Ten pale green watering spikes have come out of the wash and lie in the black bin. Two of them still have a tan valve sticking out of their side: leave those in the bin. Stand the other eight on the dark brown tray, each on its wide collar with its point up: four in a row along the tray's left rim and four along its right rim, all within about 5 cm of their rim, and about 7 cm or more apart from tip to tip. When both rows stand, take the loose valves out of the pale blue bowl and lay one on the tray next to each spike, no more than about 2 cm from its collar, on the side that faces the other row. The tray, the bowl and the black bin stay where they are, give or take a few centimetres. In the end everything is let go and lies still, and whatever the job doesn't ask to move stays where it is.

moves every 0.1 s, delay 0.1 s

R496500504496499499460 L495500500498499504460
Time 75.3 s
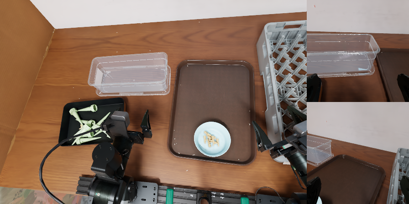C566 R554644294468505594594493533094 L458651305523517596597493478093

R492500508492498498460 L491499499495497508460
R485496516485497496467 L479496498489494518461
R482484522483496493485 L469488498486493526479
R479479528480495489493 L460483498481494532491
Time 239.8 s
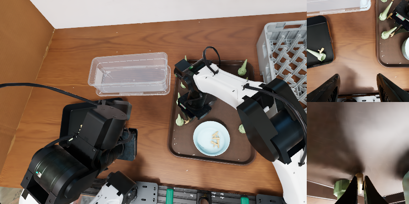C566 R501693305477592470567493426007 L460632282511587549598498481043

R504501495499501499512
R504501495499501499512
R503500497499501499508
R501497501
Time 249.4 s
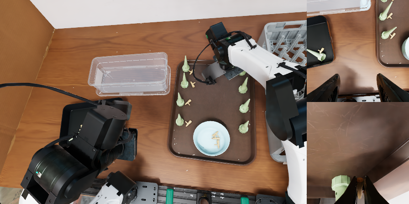C566 R545689354524592532455482587008 L460632282511587549598498481043

R504517496496500499500
R504511497
R504509497
R504509498498500500511
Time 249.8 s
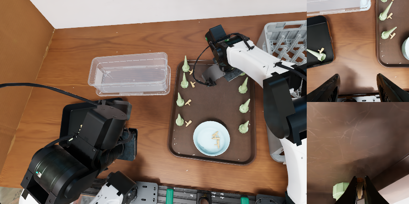C566 R545691354524592530455483588008 L460632282511587549598498481043

R504509498498500500511
R504508498498500500508
R503506498
R501504498
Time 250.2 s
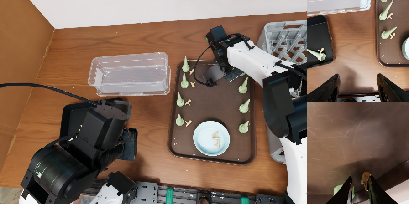C566 R546693354525592529455484588018 L460632282511587549598498481043

R500504498
R494492499501499501500
R488479500503498501500
R483460494501499501500
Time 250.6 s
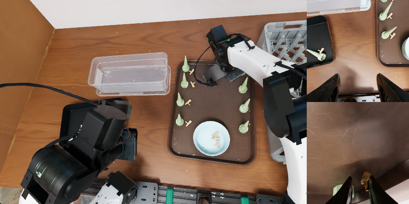C566 R546693354525592529455484588018 L460632282511587549598498481043

R479441490501500501500
R474434485506512507500
R472434480512525513500
R476443470514538517500
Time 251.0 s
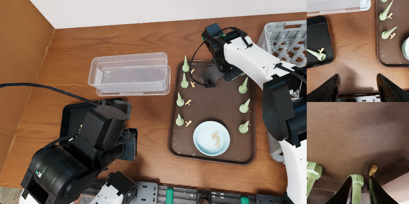C566 R542683346527594522460490591018 L460632282511587549598498481043

R478455461513545520500
R480468452510550520500
R480474449508552520500
R480476450507554520500
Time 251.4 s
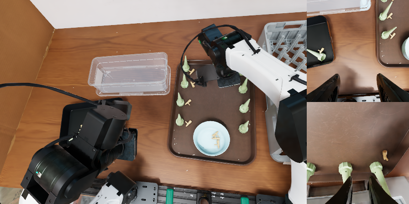C566 R538674333523595520504479598018 L460632282511587549598498481043

R480476451507555519500
R480478450507556518500
R480480449506556517500
R480484449505556515500
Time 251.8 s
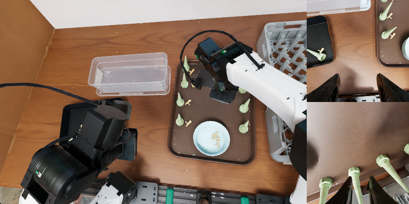C566 R533671317519597513554479581018 L460632282511587549598498481043

R481486449504557514500
R482489449504558513500
R483490448503558512500
R483493450503559510500
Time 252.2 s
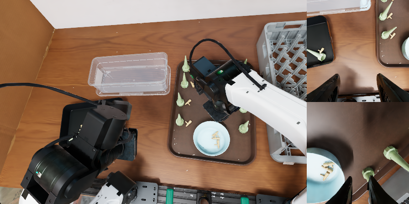C566 R529671301516599505589483543018 L460632282511587549598498481043

R484495452502559508500
R488508464501544505500
R492519475501529504500
R494513487502517503500
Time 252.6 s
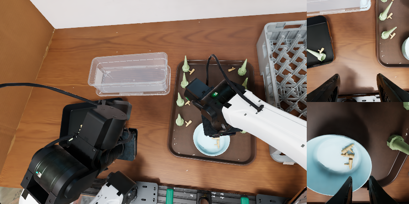C566 R526676288514599499599486501018 L460632282511587549598498481043

R495502492502509502500
R494494497502506502500
R495494498502503502500
R495494498502502502500
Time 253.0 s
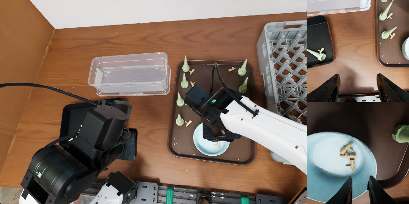C566 R526678287514599498599486494018 L460632282511587549598498481043

R495494498502502502500
R496494499502501502500
R498494500
R498494500
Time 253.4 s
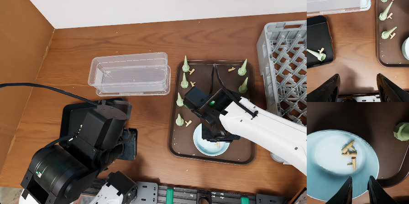C566 R526678286513599498599486493018 L460632282511587549598498481043

R499496500
hold
hold
hold
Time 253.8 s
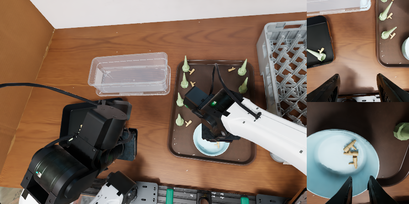C566 R525677286513599499599487492018 L460632282511587549598498481043

R498509498501498500500
R496518496501496500500
R497530494501495499500
R500536494500495498500
R504537495499497497500
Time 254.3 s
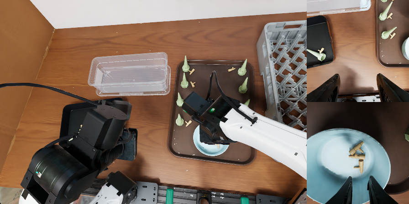C566 R522683286509600504600491495018 L460632282511587549598498481043

R508536496497498496500
R509529497497498495500
R508523498497498496500
R507516499498498496500
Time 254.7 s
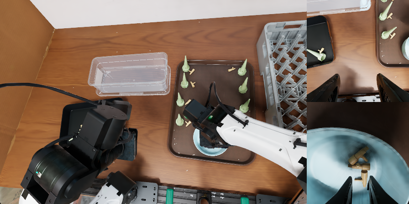C566 R523691285509600503599491496018 L460632282511587549598498481043

R506512499498498496500
R506510499498498497500
R506510500498498497500
R506510500498498497500
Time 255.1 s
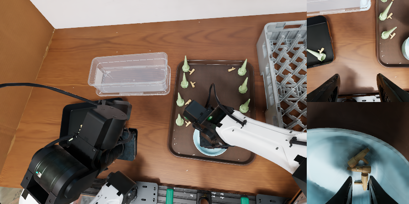C566 R523692285509600503599491496018 L460632282511587549598498481043

R506509499498499497500
R505507499499499497487
R504505499499499498487
R503504500
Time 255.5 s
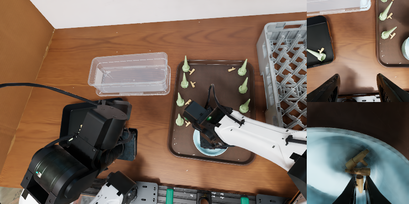C566 R524693285511599502599489498007 L460632282511587549598498481043

R503504500
R503504500
R503504500
R497493503501500500500
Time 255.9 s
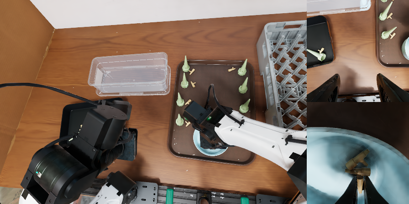C566 R524693285511599502599489499007 L460632282511587549598498481043

R492482506503500502500
R491462509502500501500
R490443512501501500500
R492442527503488501500
R496449537504475502500
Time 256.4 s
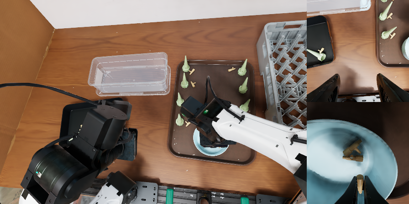C566 R523682285516599497599485502007 L460632282511587549598498481043

R506461544503462500500
R512469547501454497500
R515478549499449495500
R516483548498446493500
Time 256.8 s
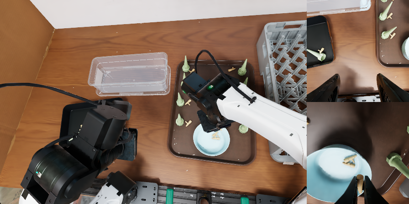C566 R526673299516599502591485538007 L460632282511587549598498481043

R516487547497445492500
R516489547496444492500
R516495546495445491500
R517500546494445491500
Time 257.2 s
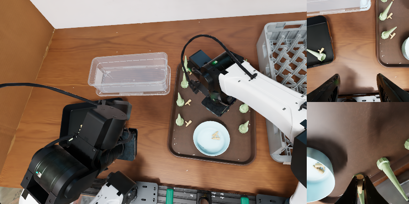C566 R531673313520598506559483579007 L460632282511587549598498481043

R517504545493445491500
R517507546492446490500
R517511543492448491500
R517516540492451491500
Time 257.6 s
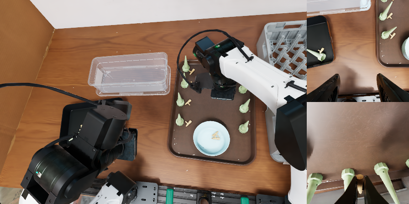C566 R537679326525597507511490599007 L460632282511587549598498481043

R515522530495465494500
R513526523498478496500
R509515512499489498500
R507507502498494498500
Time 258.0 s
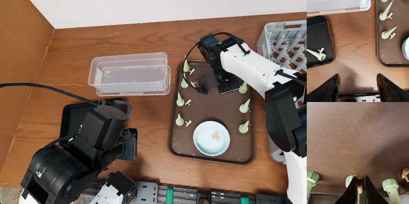C566 R541688334526596510483494598007 L460632282511587549598498481043

R504500501
R502498501
R502498501
R502498501
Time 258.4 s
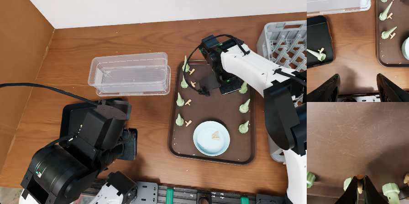C566 R541688333526596509480496598007 L460632282511587549598498481043

R502498501
R501498501
R501498501
R500498501
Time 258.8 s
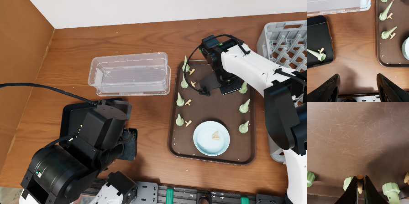C566 R542688334527596510480496598007 L460632282511587549598498481043

R500498501
R500498501
R500498501
R500498501
R499498501
R499498501
R499498501
R499498501
R499498501
R499498501
R499498501
R499498501
R499498501
R499498501
R499498501
R504506503
R508514506
R510517504
R511521497497500499500
R507520492495499498500
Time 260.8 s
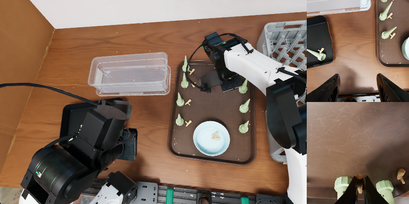C566 R543689337525596514482491598007 L460632282511587549598498481043

R505518491495499498500
R504516491495499498500
R504516491495499498500
R504516491495499498512
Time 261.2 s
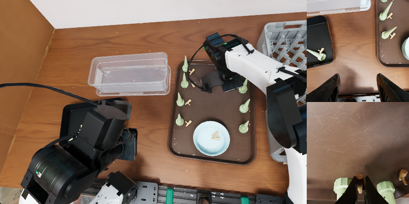C566 R543689337525596514482491598007 L460632282511587549598498481043

R504516491495499498512
R503514493496499499507
R502508496
R501503499
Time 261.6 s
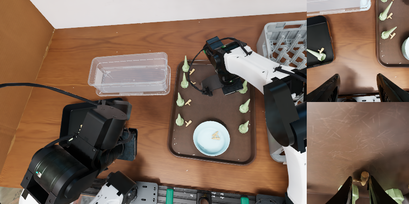C566 R544693336526596511480494598018 L460632282511587549598498481043

R501502498
R495489502502499501500
R488475507504499502500
R481455505503499501500
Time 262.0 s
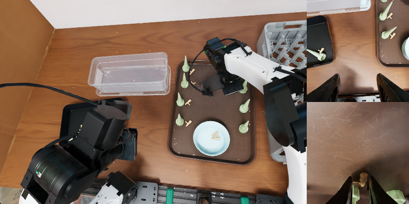C566 R545693335527596509480496598018 L460632282511587549598498481043

R477436505502501501500
R470437484509509505500
R467447463515518509500
R470459437516526512500
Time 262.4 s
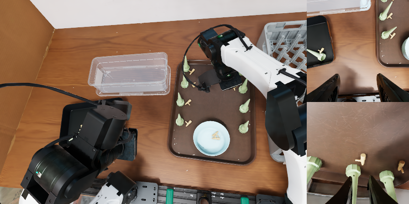C566 R539679328528596508484496599018 L460632282511587549598498481043

R470462430518531515500
R471471426517534518500
R471481424515535520500
R472490423512536521500
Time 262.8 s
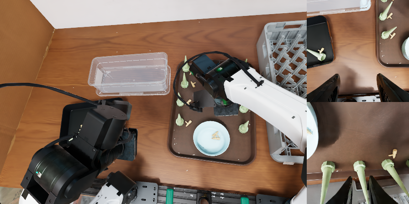C566 R531671304521596518510479597018 L460632282511587549598498481043

R472495422510537522500
R480508447507532519500
R487519472505527516500
R494515490503519510500
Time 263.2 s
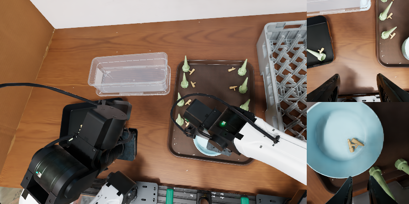C566 R525675286511597523538474589018 L460632282511587549598498481043

R497504494501512506500
R493495497501506506500
R492493498501504505500
R493494498501502505500
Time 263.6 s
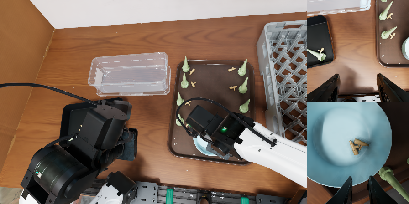C566 R526678285512597522546475585018 L460632282511587549598498481043

R493493498501502505500
R494493499501501504500
R495494499501501503500
R497496500
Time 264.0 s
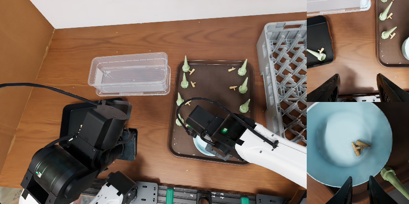C566 R525677284510597522548476584018 L460632282511587549598498481043

R498497501
R499497501
R499498501
R499498501
